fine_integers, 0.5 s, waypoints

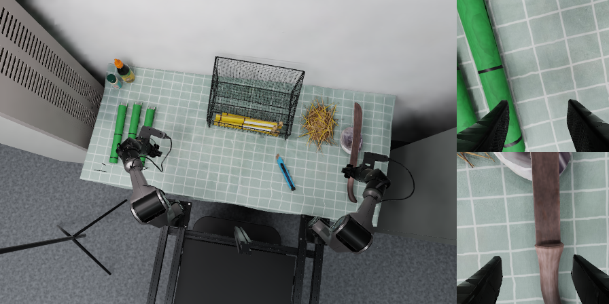R 248 -426 92, 25 -3 -97, -9 -100 0, 59. L 254 424 100, 24 -5 -97, -28 -96 -2, 49. Camera 40 73 1308, 19 2 -98, 11 -99 0
24760,-42605,9178,30982,-1461,3947,5922,25392,42432,10038,30712,-4368,3894,4870

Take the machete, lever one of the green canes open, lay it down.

24605,-43532,9049,31117,-1826,3642,6024,23281,48203,8555,31037,-454,3589,4932
